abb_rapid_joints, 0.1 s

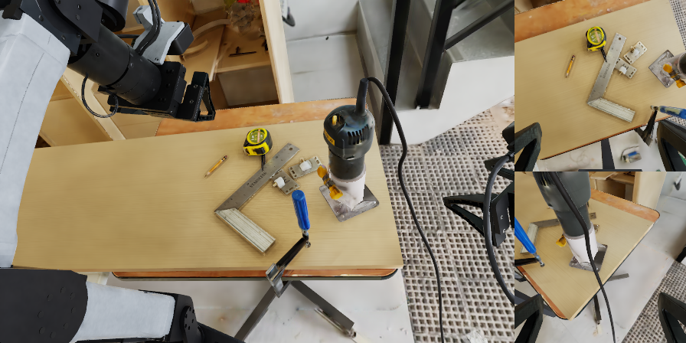R joints 24 83 52 -6 -34 -17, 328 -63 185, 39 78 -49, 87 -49 -9, 98. L joints 14 77 97 -84 7 10, 272 358 305, 44 -1 -90, 3 -100 3, 98. Camera -14 43 617, 51 38 -77, 38 -90 -19
T_ROB_R: MoveAbsJ [24.0,83.0,52.0,-5.6,-33.7,-16.5], vmax, fine, tool0;
T_ROB_R: g_MoveTo 98.2;
T_ROB_L: MoveAbsJ [13.7,77.2,97.3,-84.5,6.6,10.3], vmax, fine, tool0;
T_ROB_L: g_MoveTo 98.2;

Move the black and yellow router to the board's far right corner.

T_ROB_R: MoveAbsJ [28.4,88.8,49.4,14.1,-38.8,-15.5], vmax, fine, tool0;
